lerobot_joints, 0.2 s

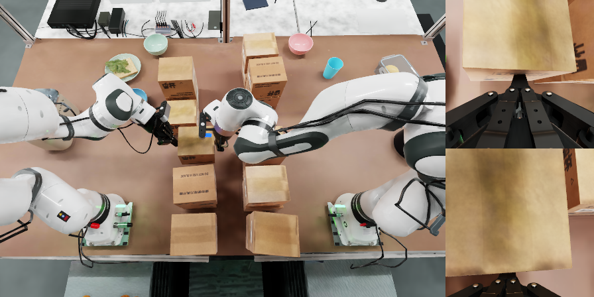R joints 38 17 27 -121 -8 148 -20, 258 51 173, 5 22 -98, 100 1 5, 0. L joints -34 -13 0 -157 -54 131 90, 253 220 175, -31 -53 -79, -93 -1 37, 1. Camera -96 15 1025, 36 1 -93, 0 -100 -1
{"right_j1.pos": 38.5, "right_j2.pos": 16.5, "right_j3.pos": 26.8, "right_j4.pos": -120.6, "right_j5.pos": -8.0, "right_j6.pos": 147.7, "right_j7.pos": -20.2, "right_grip.pos": 0, "left_j1.pos": -33.7, "left_j2.pos": -13.0, "left_j3.pos": 0.0, "left_j4.pos": -156.8, "left_j5.pos": -54.4, "left_j6.pos": 130.8, "left_j7.pos": 90.0, "left_grip.pos": 1}

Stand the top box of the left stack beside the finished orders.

{"right_j1.pos": 42.0, "right_j2.pos": 23.2, "right_j3.pos": 24.4, "right_j4.pos": -117.1, "right_j5.pos": -12.3, "right_j6.pos": 152.5, "right_j7.pos": -16.8, "right_grip.pos": 0, "left_j1.pos": -35.9, "left_j2.pos": -3.5, "left_j3.pos": -1.1, "left_j4.pos": -153.4, "left_j5.pos": -60.8, "left_j6.pos": 134.1, "left_j7.pos": 96.5, "left_grip.pos": 0}
